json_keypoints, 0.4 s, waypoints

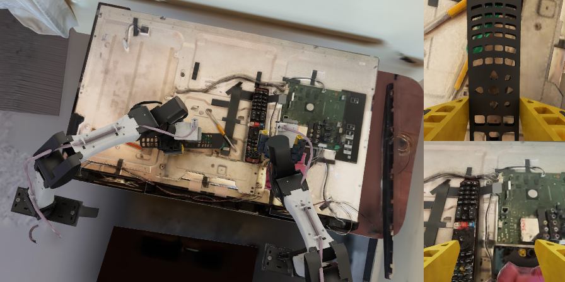R 360 -261 124, 72 6 -69, 9 -100 1, 79. L 292 34 63, -2 -40 -92, -97 -20 11, 49. Camera 57 -118 1471, 18 4 -98, 22 -98 0
{"right": {"points": [273.7, -268.1, 206.9, 355.7, -212.0, 123.3, 364.3, -310.6, 124.1]}, "left": {"points": [293.6, 82.3, 172.9, 258.1, 27.1, 66.7, 324.9, 40.9, 59.4]}}

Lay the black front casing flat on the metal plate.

{"right": {"points": [273.8, -268.0, 206.7, 355.7, -211.6, 123.1, 364.4, -310.7, 123.9]}, "left": {"points": [236.4, -7.7, 182.5, 208.1, -57.0, 72.9, 266.1, -54.7, 72.3]}}
